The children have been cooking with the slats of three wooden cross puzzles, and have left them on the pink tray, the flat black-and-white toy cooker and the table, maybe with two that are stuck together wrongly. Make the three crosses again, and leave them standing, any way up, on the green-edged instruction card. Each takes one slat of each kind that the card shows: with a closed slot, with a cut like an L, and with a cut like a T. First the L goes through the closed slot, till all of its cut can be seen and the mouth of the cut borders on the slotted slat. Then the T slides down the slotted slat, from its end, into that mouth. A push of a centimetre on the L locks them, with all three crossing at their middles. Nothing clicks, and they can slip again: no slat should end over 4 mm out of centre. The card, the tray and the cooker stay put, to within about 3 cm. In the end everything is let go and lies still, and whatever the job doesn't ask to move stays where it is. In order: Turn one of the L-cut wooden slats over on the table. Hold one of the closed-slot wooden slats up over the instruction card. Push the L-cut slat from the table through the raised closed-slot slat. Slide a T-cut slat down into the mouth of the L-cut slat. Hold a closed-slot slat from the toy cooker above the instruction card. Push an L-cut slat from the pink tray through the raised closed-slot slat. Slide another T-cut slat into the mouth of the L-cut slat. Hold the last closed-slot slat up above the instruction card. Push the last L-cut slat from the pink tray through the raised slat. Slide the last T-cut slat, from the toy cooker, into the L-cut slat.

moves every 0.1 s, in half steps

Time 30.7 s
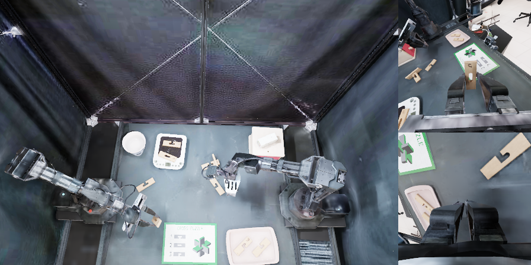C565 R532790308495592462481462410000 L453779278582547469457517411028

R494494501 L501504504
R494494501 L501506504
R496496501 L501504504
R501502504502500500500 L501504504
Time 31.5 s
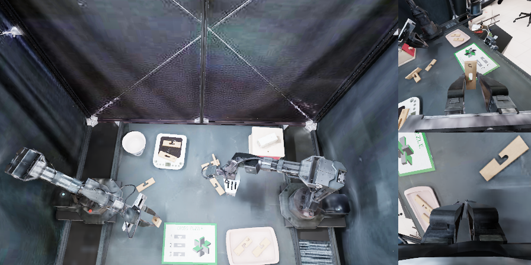C565 R531790308494593463481462409000 L453780278582547469457517411028

R506504499 L501504504
R506504501 L501504504
R506504501 L501504504
R506504501 L499504504
R506504499
R506504499
R506504499
R506504499
R506504499
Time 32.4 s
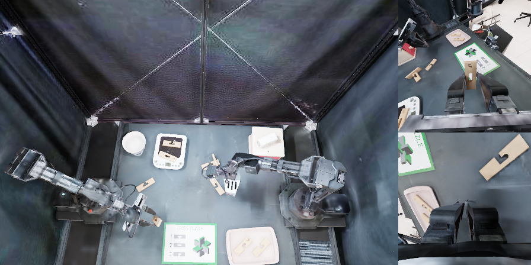C565 R531790308495593463481462409000 L454780278582547469457516411028

hold
hold
hold
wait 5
L500498498
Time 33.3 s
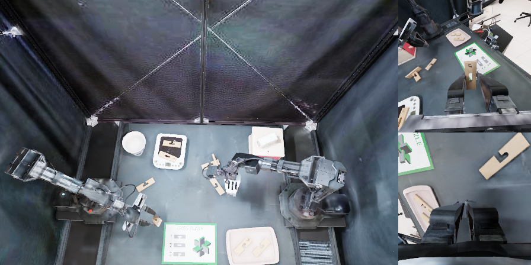C565 R532791308495593463481462409000 L454780278582548469458516411028

L499498496
L497498495
L497500493
L497498493
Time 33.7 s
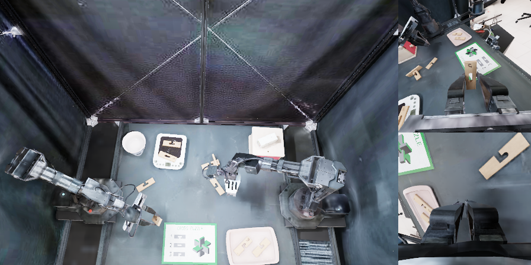C565 R532791308495593463481463409000 L454780279583548470459515410028

L497500493
L497498493
L497500493
L497498493
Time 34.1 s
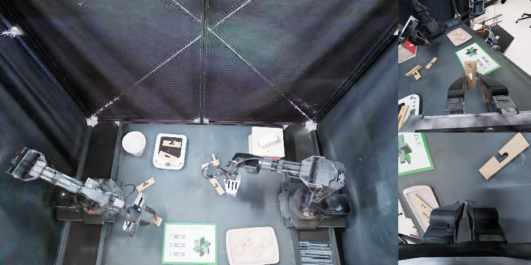C565 R532791308495593463481463409000 L454780279583548471459515410028

L497498493502506500490
L497498493502506500490
L499498494
hold
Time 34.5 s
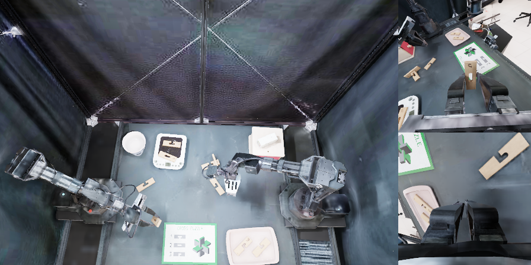C565 R532791308495593463481463409000 L453780278582548469457515411028

hold
hold
hold
hold
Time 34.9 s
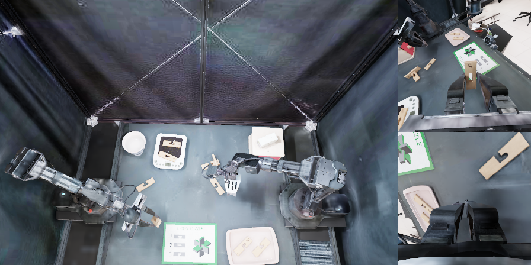C565 R532791308495593463481463409000 L453780278582548469457516411028

R494502507502484500540
R487502513505468503540
R481504520505460505540
R477506521506458508520
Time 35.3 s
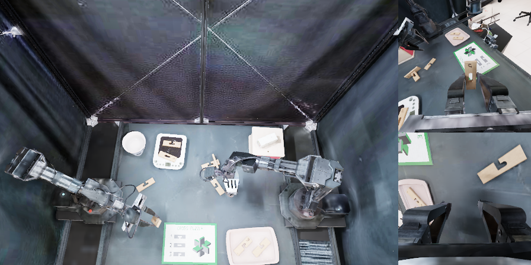C565 R530791311498593464498464407046 L453780278582549469457516411028

R477508519505456505507
R477508519507456506500 L502496499
R477506517507454506500
R478506515506454508500
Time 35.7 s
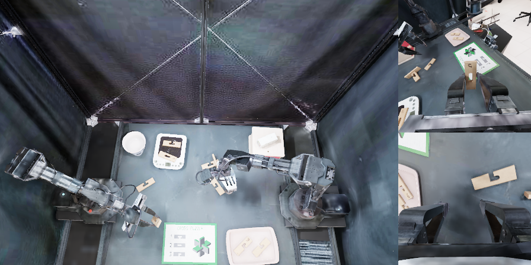C565 R527792315503595467525468409049 L453780278582548469457516411028

R476506515504454507500
R476508513505454505500
R478508513505454505500
R479506512506454508500
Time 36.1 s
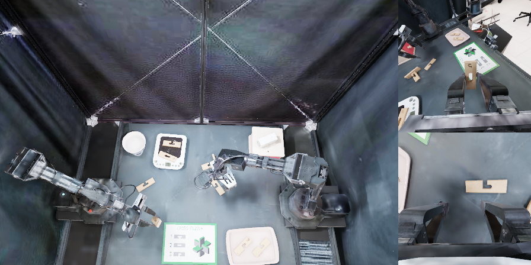C565 R525793318507596471550472418049 L453780278582548469457516411028

R479506512506456508500
R477508511507456506500
R477508511507454506500
R479508512507454506500
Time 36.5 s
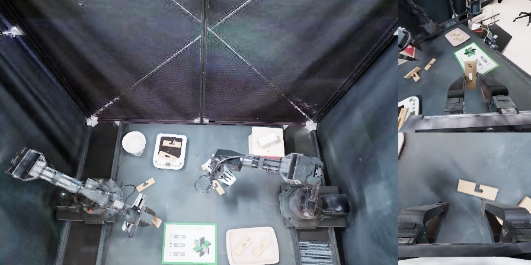C565 R522794322509597477571477434049 L453780278582548469457516411028

R479508510504454507500
R479508510504456507500
R479510510506456508500
R480508508506456508500
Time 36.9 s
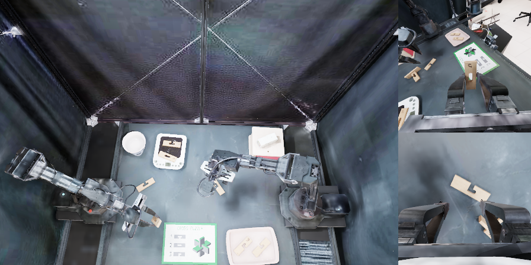C565 R520796324510598481588483455049 L453780278582548469457516411028

R482510506506454508500
R480510508506454508500
R482512506507454506500
R482510506507456506500
